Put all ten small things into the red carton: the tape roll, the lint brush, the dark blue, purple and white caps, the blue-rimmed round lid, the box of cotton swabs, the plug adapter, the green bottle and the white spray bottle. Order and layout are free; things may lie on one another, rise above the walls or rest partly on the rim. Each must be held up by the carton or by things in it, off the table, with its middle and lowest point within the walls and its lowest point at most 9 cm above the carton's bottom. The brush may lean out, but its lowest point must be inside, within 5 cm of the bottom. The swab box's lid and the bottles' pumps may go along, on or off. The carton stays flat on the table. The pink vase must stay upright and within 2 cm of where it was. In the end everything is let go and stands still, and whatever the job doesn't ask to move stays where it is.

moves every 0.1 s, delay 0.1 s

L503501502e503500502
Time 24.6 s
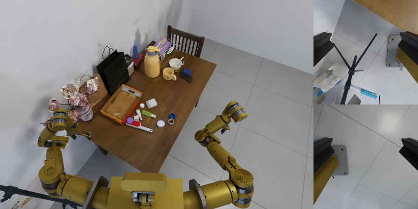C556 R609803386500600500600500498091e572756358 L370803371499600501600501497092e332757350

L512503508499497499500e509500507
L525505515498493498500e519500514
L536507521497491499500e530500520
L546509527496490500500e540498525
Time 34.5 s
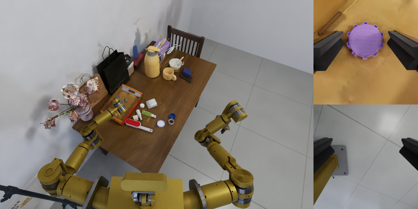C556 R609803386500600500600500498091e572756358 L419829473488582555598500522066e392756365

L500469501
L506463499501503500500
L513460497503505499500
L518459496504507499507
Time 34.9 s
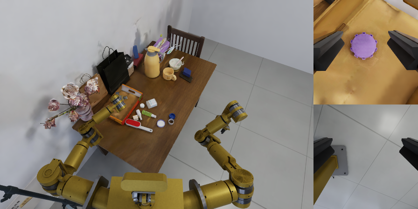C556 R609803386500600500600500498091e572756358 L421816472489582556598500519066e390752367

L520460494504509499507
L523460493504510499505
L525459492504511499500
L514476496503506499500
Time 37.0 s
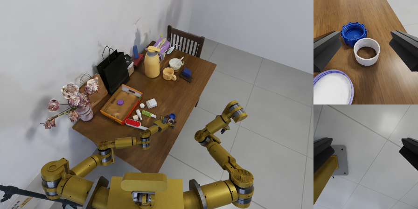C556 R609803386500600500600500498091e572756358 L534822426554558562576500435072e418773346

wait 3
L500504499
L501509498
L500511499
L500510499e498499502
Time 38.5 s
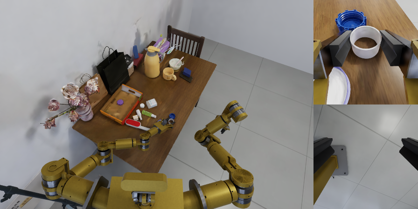C556 R609803386500600500600500498091e572756358 L534829426554557561575499434043e417774346

L500500500500500500492
L500500500500500500492
L500494500
L500488500
L500477500
L500469501e497480516
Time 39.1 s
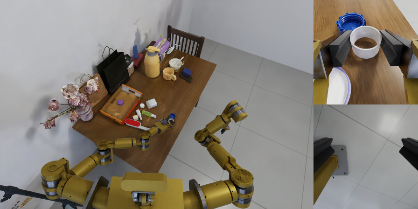C556 R609803386500600500600500498091e572756358 L534826425554558561575499434043e417772347

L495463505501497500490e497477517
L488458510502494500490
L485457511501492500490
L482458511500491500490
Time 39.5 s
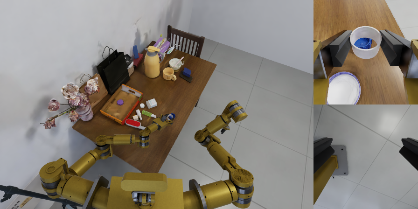C556 R609803386500600500600500498091e572756358 L529812428549558565579501439042e416765353

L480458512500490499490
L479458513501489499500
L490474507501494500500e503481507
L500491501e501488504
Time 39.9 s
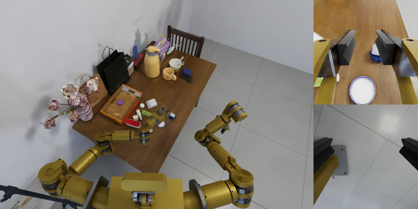C556 R609803386500600500600500498091e572756358 L521796433539558571588500452031e418758355

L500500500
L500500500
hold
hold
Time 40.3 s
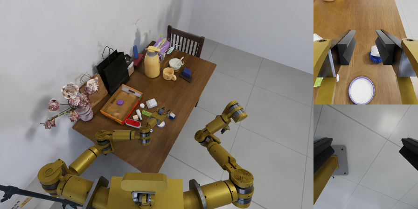C556 R609803386500600500600500498091e572756358 L521795432539558572588500452031e418755356

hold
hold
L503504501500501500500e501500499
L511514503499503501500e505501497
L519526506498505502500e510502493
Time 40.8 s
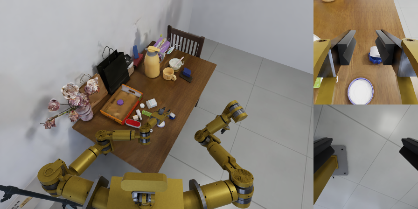C556 R609803386500600500600500498091e572756358 L523796433540558571587500451031e419755356

L524532508498507501500e513503491
L524533511499508500500e514504490
L520529514500507500500e515504489
L515521514501505499500e515503488
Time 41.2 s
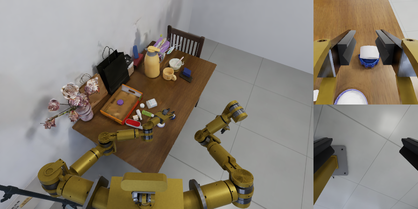C556 R609803386500600500600500498091e572756358 L533808437547559565581500441031e423756353

L513513511502504498500e512502490
L507508507e508501494
L501503503e504500497
hold
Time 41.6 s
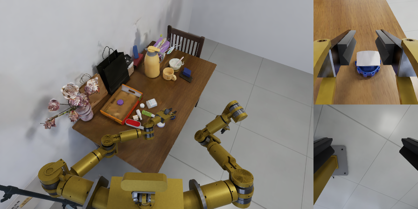C556 R609803386500600500600500498091e572756358 L537813441551557564578500438031e427757349

hold
hold
hold
L500501499500500500540
L501502499500500500540
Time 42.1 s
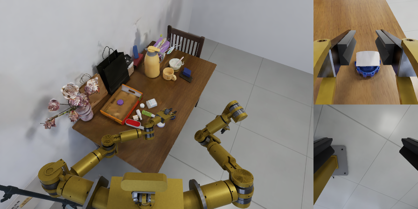C556 R609803386500600500600500498091e572756358 L537813441551557564578500437037e428757349

L501504499500499500530
L501504498500499500511
L502504498e501495501
L501505499e501494502
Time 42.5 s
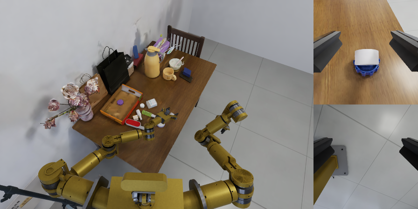C556 R609803386500600500600500498091e572756358 L538815440551558564578499438072e429757348

L498507501
L499510500
L499513500
L499514501
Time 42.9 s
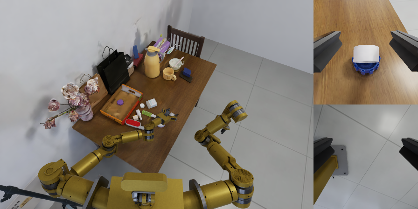C556 R609803386500600500600500498091e572756358 L538818441551557564578500438072e429757348

L500514499
L500513499
L500510499e505497498
L500507498e503495500
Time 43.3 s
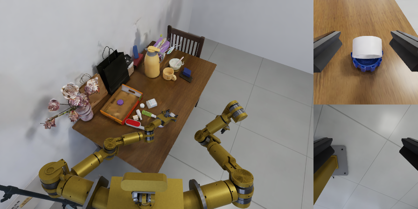C556 R609803386500600500600500498091e572756358 L538824440551557564579499438072e431759345

L500501501501500501461
L499500501500499500461
L501500500500500500473
L501500500500500500492
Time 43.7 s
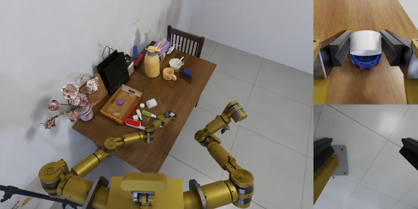C556 R609803386500600500600500498091e572756358 L538825441550557564579500439043e432759345

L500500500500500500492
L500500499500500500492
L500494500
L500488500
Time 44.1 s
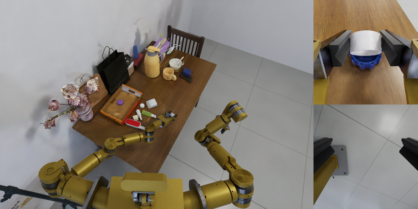C556 R609803386500600500600500498091e572756358 L538824440550557564579500439043e431758345

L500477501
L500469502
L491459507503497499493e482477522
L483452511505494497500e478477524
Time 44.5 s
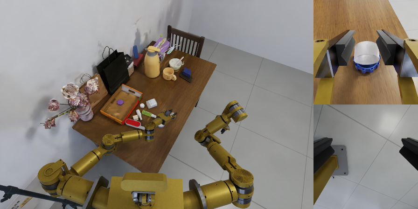C556 R609803386500600500600500498091e572756358 L538815440550557565580499439034e428754350

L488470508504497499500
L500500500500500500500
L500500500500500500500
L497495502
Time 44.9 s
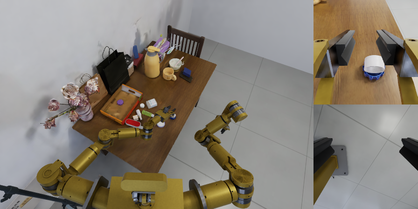C556 R609803386500600500600500498091e572756358 L534806442548554569582500443034e424749355

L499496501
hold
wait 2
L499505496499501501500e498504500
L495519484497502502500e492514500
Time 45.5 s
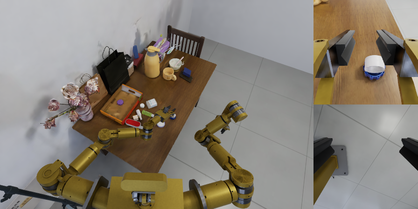C556 R609803386500600500600500498091e572756358 L534805442548554569582501442034e423750355

L489533471495503503500e484527500
L482539465494503504500e477537498
L475536466493502503500e473542494
L469528471494501502500e470543491
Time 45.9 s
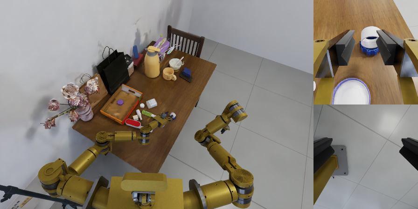C556 R609803386500600500600500498091e572756358 L528816431548560564579502439034e416760355

L466519480496500500500e470540489
L468512488497499500500e475532489
L478508494e485519492
L492504497e494508496
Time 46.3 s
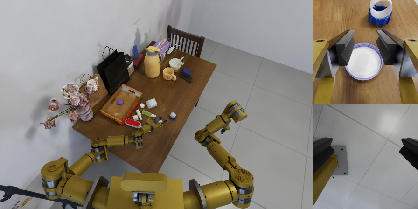C556 R609803386500600500600500498091e572756358 L515823424547564561579500439034e406774352

L498502499
hold
hold
hold
L500501500500500500540
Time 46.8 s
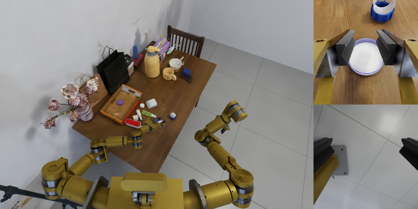C556 R609803386500600500600500498091e572756358 L514823424547564560579500439034e404776351

L499501500500500500540
L499502500500500500540
L500503500500500500522
L500503500500500500510
